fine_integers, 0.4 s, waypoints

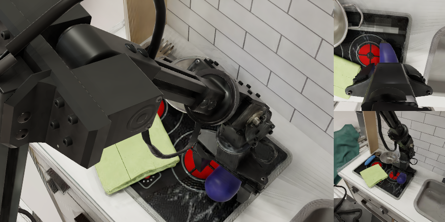R 277 -29 39, -1 -1 -100, 10 -100 0, 56. Camera 38 -175 649, 35 37 -86, 72 -69 0
27651,-2896,3895,31329,1554,-103,5600

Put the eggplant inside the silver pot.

27506,-2926,2307,31407,1442,-218,1562
